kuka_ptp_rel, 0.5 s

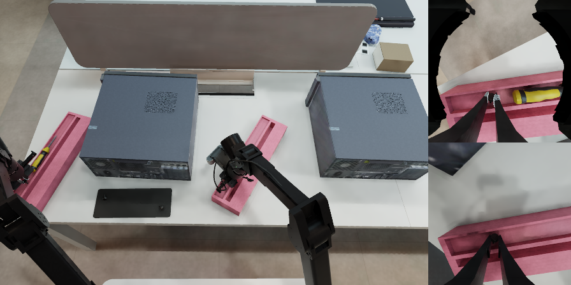R joints 29 123 99 -52 -4 -19, 403 -64 52, 17 19 -97, 74 -67 -1, 13. L joints 39 138 123 -61 -6 -21, 394 653 53, 12 23 -97, 88 -47 0, 13. Camera -4 -2 999, 50 -1 -86, 0 -100 1

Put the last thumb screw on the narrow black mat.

R: PTP_REL {A1 0.96, A2 -3.41, A3 3.11, A4 -5.98, A5 -0.32, A6 0.21}
R: GRIP(0.0)
L: PTP_REL {A1 -0.84, A2 -4.78, A3 0.20, A4 -5.12, A5 -0.01, A6 0.00}
L: GRIP(0.0)
